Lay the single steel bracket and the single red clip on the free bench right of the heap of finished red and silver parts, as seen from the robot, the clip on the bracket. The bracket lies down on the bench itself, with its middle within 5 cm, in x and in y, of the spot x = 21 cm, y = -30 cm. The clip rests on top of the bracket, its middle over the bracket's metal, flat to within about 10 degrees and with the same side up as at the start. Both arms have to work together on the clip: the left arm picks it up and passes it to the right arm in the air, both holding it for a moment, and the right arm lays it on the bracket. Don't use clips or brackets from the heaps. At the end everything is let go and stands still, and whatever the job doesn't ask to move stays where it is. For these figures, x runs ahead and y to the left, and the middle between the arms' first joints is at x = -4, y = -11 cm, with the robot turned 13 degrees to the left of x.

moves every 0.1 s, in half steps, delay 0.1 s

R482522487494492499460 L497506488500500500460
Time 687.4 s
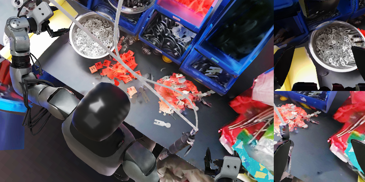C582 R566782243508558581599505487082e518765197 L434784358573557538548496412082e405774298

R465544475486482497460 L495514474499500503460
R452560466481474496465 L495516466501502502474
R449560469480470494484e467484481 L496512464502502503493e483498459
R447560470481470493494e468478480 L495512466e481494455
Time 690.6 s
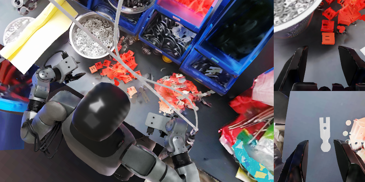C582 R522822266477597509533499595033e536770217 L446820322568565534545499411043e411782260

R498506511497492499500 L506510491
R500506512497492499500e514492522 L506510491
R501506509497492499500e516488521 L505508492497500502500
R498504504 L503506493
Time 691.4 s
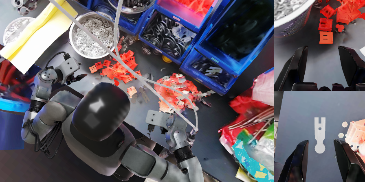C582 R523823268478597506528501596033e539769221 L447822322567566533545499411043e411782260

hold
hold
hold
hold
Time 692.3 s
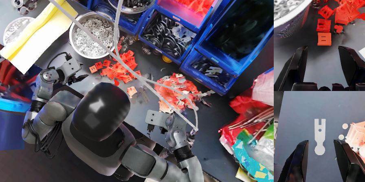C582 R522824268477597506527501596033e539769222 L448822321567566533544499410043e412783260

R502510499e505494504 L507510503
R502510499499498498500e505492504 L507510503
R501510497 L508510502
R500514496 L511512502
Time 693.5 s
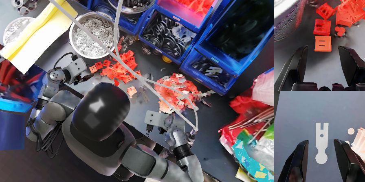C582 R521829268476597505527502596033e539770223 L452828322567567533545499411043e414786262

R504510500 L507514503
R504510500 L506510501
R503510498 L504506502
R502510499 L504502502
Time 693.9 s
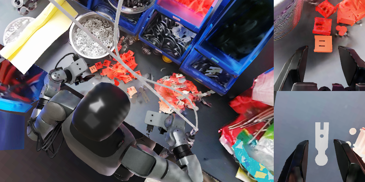C582 R521831268476597505527502596033e539771223 L453830322567567532545499411043e414787263

R502510499
R500500500 L500500500
R500500500
R499498498
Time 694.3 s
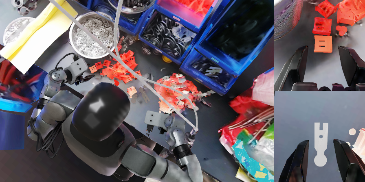C582 R521831268477597505526501596033e538771223 L453830322567567533545499411043e415787263

hold
hold
hold
hold
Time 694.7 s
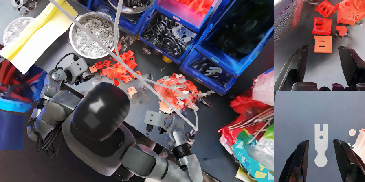C582 R521831268476597505527502596033e538771223 L453830322567567533545499411043e415787263

R503500501502498499494 L500500500500500500494
R503500501501500502494 L500500500500500500494
R501500502501500502489 L500500500500500500489
R502502499500500500489 L500500500500500500489
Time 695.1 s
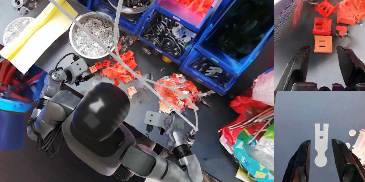C582 R521830268477597505526501597026e538771223 L453830322567567533545499411037e415787263

R502502499500500500489 L500500500500500500489
R501502497500500500490 L500500500500500500489
R499502498498500501491 L500500500500500500489
R501500497500500500492 L500500500500500500489
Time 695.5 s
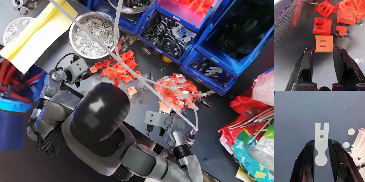C582 R521830268477597506526501597017e538771223 L453830322567567533545499411025e415787263

R501500497500500500495 L500500500500500500494
R500500500500500500504 L500500500500500500494
L500500500500500500494
L500500500500500500504
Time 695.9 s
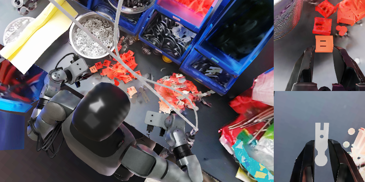C582 R522830268477597506525500597017e539771223 L453830322567567533545499411025e414786262

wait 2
R500480500 L494478499
R500458500 L488456496
R488454474504504509500 L507444493502508499500
R479462449507508519500 L532444491501518494500
R474470434511510524500 L547448489501524494500
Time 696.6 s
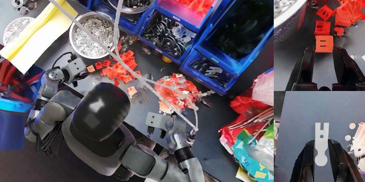C582 R522826266477597505527501596017e539768221 L451825322566568533544500410025e413785262

R479472471515506516500 L534466490500518496500
R491470475517508515500 L537466488500518496500
R500468462517514520500 L542462485498522494500
R509468444513516520500 L549456483500526493500
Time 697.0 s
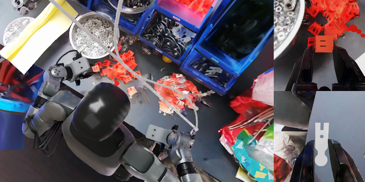C582 R520823252466594510535503594017e537754211 L458818321571566525533500405025e411785266

R523460469522520519500 L548462479498526494500
R540460477522524516500 L546468475498528494500
R544462484522526516500e516444573 L545472474498528494500
R552466488525534513500 L543478470496528493500
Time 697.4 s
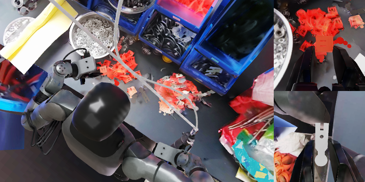C582 R524818240458589516543504590017e538733218 L466811318575564514518500402025e410786272

R557474459512538511500 L543480468496528493500
R550482444502534511500 L539486468497526495500
R558488449499536506500 L543488463498530494500
R564496447496540500500 L548488457497536492500
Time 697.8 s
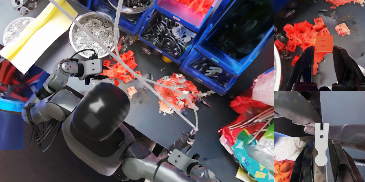C582 R533814235458585533561499580017e538733218 L472808314578562501502499400025e410786278

R548498464494530499500 L536492467497526495500
R547506470492530495500 L536496463497528495500e500498533
R548514471488534493500 L540498458497532495500e505498537
R562520474485542491500 L549498450497538492500
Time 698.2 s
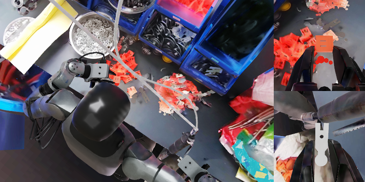C582 R541814230465586538574500567017e537736213 L479807308579560487485499401025e411787283

R567518486484544489500 L552498443496538493500
R573516506484546489500 L553502435497540495500
R573512522485546491500 L554504432499540498500
R548506519491532497500 L534506452498526501500
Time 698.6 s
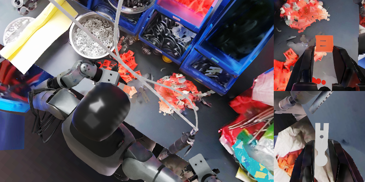C582 R552817230480591537588500547017e536738212 L489806298577556468462499408025e415789291

R544504524490530499500 L529508456500522504500
R550504537490530499500 L534506450500522504500
R553502542492530498500 L539502449502524503500
R550502541490532499500 L537504443502524503500
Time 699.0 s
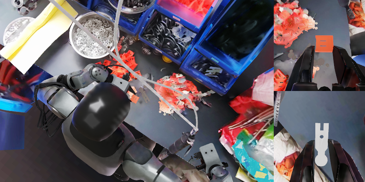C582 R560818237488592537595500531017e537740211 L496806290570556456448499414025e422791297

R550504544487532499500 L539506439503524505500
R547506548486532500500 L540506436503524505500
R530516547482530497500 L537510436505524508500
R512526545480528499500 L537510436505524508500
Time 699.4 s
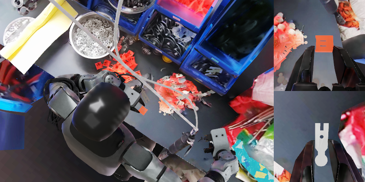C582 R568818249494593536599501514017e539748213 L503806279563557447436499423025e434794301

R505526544480526499500 L536510441507522507500
R492526529482518497500 L529510453505516508500
R484522512486512497500 L525508465506512506500
R480520506491506497500 L520506473505510504500
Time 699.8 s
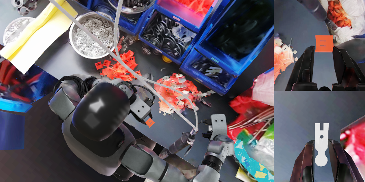C582 R566823258497596528600503501017e542756218 L509807269554560441427497432025e446794302

R485510514496504498500 L517504482506508501500
R487506518 L515502486506506501500
R490504514 L515500490506506501500
R491504513499502498500 L513500491504504500500
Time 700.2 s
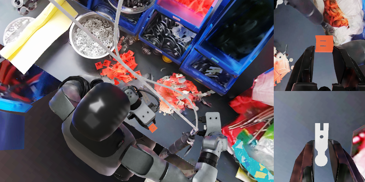C582 R563826259498597523600502499017e542758219 L512808265549562439424497435025e451794302

R494502513 L510500494504504500500
R493502512 L512498492504504500500
R493502512 L512498492506504498500
R493500512 L511498495
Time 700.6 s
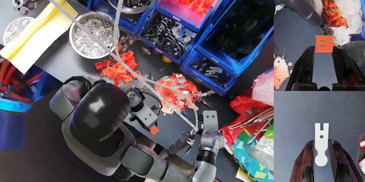C582 R561828260499598522600502499017e542760220 L513808263547562438422496437025e454794301

R498498511 L509498499
R501494509 L508498502
R504494507 L507498503
R504494507 L505496504
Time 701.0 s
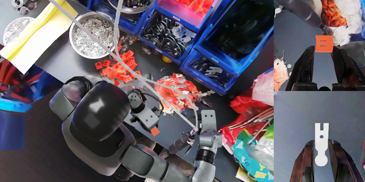C582 R560828260499598522600502499017e542760220 L514808262547563438422496437025e455794301

R504494507 L505496504
R505494508 L505496504
R504494507 L504496502
R505494504 L503498501
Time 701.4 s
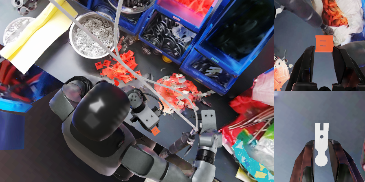C582 R560828261499598522600501499017e542760220 L514808262547563439422497437025e456793301

R504496502
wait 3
R502504499
R500510500
R502514499
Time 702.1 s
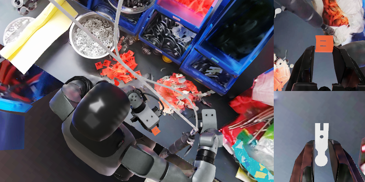C582 R560827261499597523600501498017e542760220 L514808262547564439422498437025e456793301

R499516498
R499516498
R499512498
R499512498
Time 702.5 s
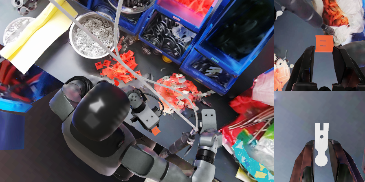C582 R560829261498597524600502498017e542761220 L514808262547564439422498437025e456793301

R501512497
R501514497
R501510497
R501506497
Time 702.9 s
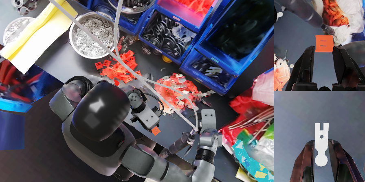C582 R560831262499597524600502498017e541762221 L514808262547564439422498437025e456793301

R500500500500500500500
hold
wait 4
R499502498500500500516
R499502498500500500516
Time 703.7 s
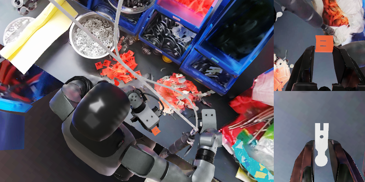C582 R560830262499597524600502498019e541762221 L514808262547564439422498437025e456793301

R500500500500500500511
hold
hold
hold
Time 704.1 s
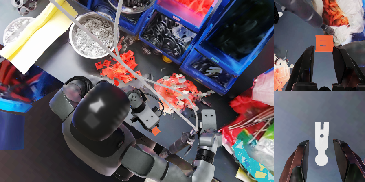C582 R560831262499597524600502497032e541762220 L514808262547564439422498437025e456793301

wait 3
R500484500
R500466500
R526442478512510500500
R552430455522522500500
R537440443529514501510
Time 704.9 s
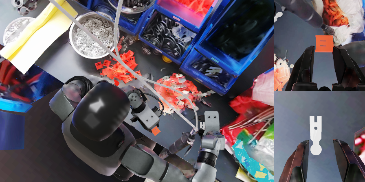C582 R564825257501597524600500494032e541757217 L514808262547563439422498437025e456793301

R512448452535502499510
R488456455536490501506
R500458496533490496500
R491466501530486495500e474484471
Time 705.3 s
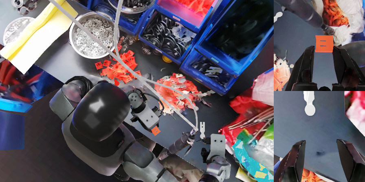C582 R564819242500594535600503491042e535745208 L514808262547564439422498437025e456793301

R476476485527482494500e463500457
R458486449521478496500
R478484476517480494500
R470484479517478496500
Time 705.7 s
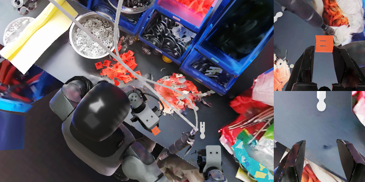C582 R559816237497587549600503500042e529743201 L514808262547563439422498437025e456793301

R452490462514478500500
R439492449514476500500
R432488468516474499500
R424486478517472501500
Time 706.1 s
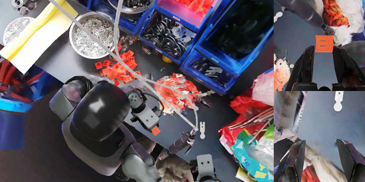C582 R551814233491582557599501514042e523744196 L514808262547563439422498437025e456793301

R422484486517474504500
R422482505515470505500
R421480517513470506500
R424482522512472507500
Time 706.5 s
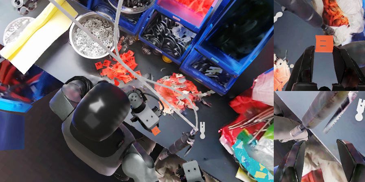C582 R539811231481576562595499530042e517743193 L514808262547563439422498437025e456793301

R434482538509474506500
R442482551507474503500e501490502
R447484555503474505500e509492506
R465490534500484504500
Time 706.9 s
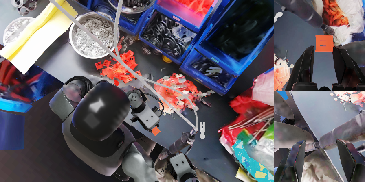C582 R529808239468572562588498548042e517741193 L514808262547563439422498437025e456793301

R473494529500488504500
R478494528499490503500
R477494531499490503500
R480494525498492504500
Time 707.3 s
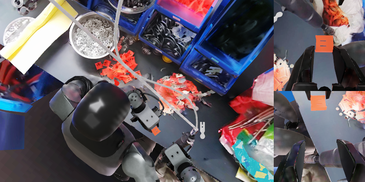C582 R525806246462571559582498557042e520741195 L514808262547563439422498437025e456793301

R482496521499494506500
R484498515499496506500
R486498511
R487498509499500506500
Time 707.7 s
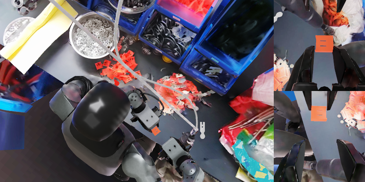C582 R523806250458572556578497562042e523740197 L514808262547563439422498437025e456793301

R488498510499500506500
R488496510499500506500
R488496510500500507500
R490498506500502507500
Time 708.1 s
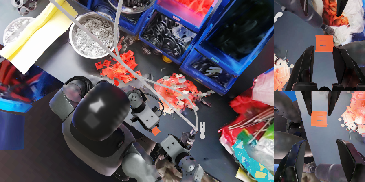C582 R522805252457572554576498564042e524740198 L514808262547563439422498437025e456793301

R493500500499504506500
R493500497499506506500
R492500495499504506500
R493500497499504506500
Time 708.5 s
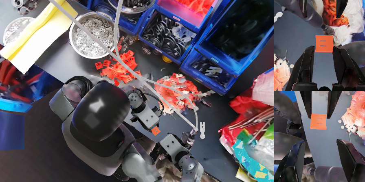C582 R521805253456572554576497565042e525740198 L514808262547563439422498437025e456793301

R493500497499504506500
R494500499499504506500
R496500498
hold
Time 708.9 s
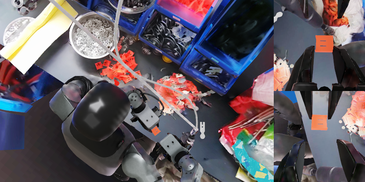C582 R521805253456571554577499564042e525740198 L514808262547563439422498437025e456793301

hold
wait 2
R492506510
R485512517
R480516520
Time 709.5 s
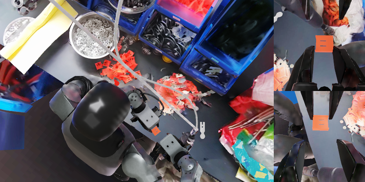C582 R520806254455571555577500563042e525740198 L514808262547563439422498437025e456793301

R486512511
R487512506497502499500
R490510506
R489508509
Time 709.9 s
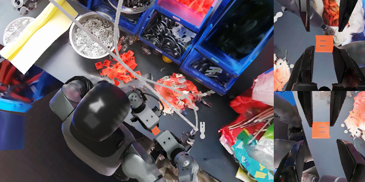C582 R517807256456571555579501562042e528741200 L514808262547563439422498437025e456793301

R491508508
R488508508
R488506508
R490504506
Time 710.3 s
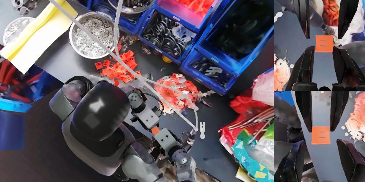C582 R516808258456571555579500562042e529741201 L514808262547563439422498437025e456793301

R493502504
R497502502
hold
hold
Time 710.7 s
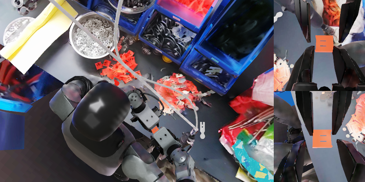C582 R515809259456571555578500562042e530741202 L514808262547563439422498437025e456793301

hold
hold
hold
R500500500502498499494
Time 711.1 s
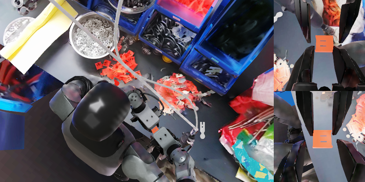C582 R515809259456571555578500562042e530741202 L514808262547563439422498437025e456793301

R500500500502500499494
R500500500502500499489
R500500500500500500489
R500500500500500500489
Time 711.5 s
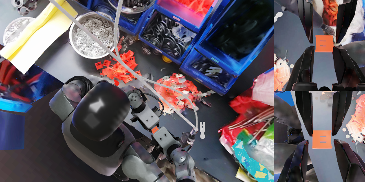C582 R515809259456571555578500562031e530742202 L514808262547563439422498437025e456793301

R499500498500500500489
R499500498500498500489
R500498500500500500489
R501498502500500500494
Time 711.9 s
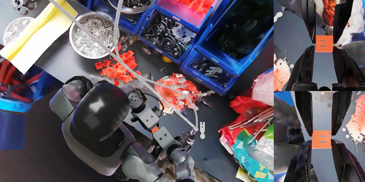C582 R515809259456571555579500562025e530742202 L514808262547563439422498437025e456793301

R501500502500500500494
R500500500500500500494
R499500498500500500504
hold
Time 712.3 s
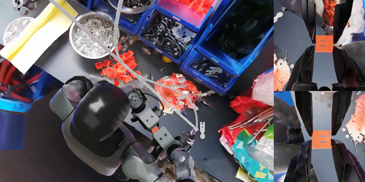C582 R515809259456571555578500562025e530742202 L514808262548563439422498437025e456793301

hold
L500500500498502501518
L500500500498502501518
L501500502500500500512
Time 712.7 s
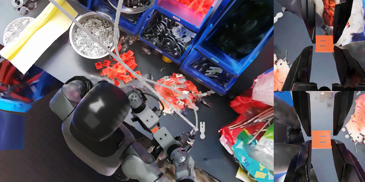C582 R515809259457571555578500562025e530741202 L514808262548563439422499438035e456793301

hold
hold
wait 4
R519496478501504502500 L486492516
R539492456501508502500 L473486532
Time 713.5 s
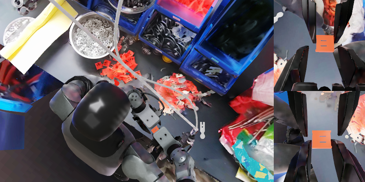C582 R515808259456571555579500562025e529741201 L514808263548563439422499437042e455793302

R558488442503512501500 L465480542
R548488460504506495500 L473482524
R550490459503508498500 L473482524494498499500
R554492454502510499500 L467484530
